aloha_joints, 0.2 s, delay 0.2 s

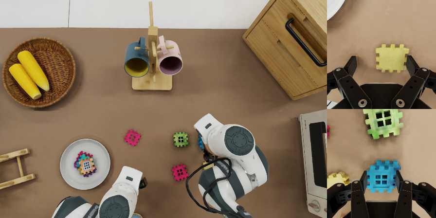R joints 1 12 22 -130 -4 142 -57, 487 -162 29, -1 4 -100, 99 -11 -1, 52. L joints 19 -7 -62 -151 -9 146 -56, 325 133 15, -2 5 -100, 39 -92 -6, 87. Camera 487 4 911, 15 -1 -99, -2 -100 1
[0.332, -0.116, -1.079, -2.636, -0.157, 2.543, -0.984, 0.99, 0.020, 0.207, 0.376, -2.268, -0.062, 2.470, -0.988, 0.60]

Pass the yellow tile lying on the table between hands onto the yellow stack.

[0.340, -0.086, -1.096, -2.613, -0.118, 2.571, -1.017, 1.00, 0.045, 0.238, 0.352, -2.237, -0.097, 2.472, -0.947, 0.48]
